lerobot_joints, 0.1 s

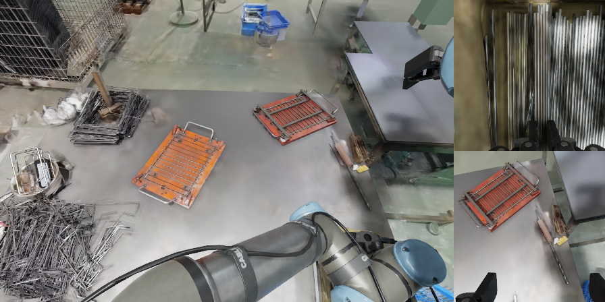R joints -88 -83 -86 -75 85 11, 544 -421 485, 47 -9 -88, -19 -98 0, 88. L joints -147 -130 -83 -58 92 -56, 272 -377 22, 4 1 -100, -3 -100 -1, 13. Camera 159 -50 768, 60 4 -80, 6 -100 0
{"right_j1.pos": -88.3, "right_j2.pos": -82.7, "right_j3.pos": -85.5, "right_j4.pos": -75.1, "right_j5.pos": 85.4, "right_j6.pos": 10.9, "right_grip.pos": 100, "left_j1.pos": -147.4, "left_j2.pos": -129.7, "left_j3.pos": -82.9, "left_j4.pos": -58.2, "left_j5.pos": 91.7, "left_j6.pos": -55.8, "left_grip.pos": 14}

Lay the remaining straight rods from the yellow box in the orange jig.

{"right_j1.pos": -88.3, "right_j2.pos": -82.7, "right_j3.pos": -85.5, "right_j4.pos": -75.1, "right_j5.pos": 85.4, "right_j6.pos": 10.9, "right_grip.pos": 100, "left_j1.pos": -147.4, "left_j2.pos": -129.5, "left_j3.pos": -83.1, "left_j4.pos": -58.3, "left_j5.pos": 91.7, "left_j6.pos": -55.7, "left_grip.pos": 0}
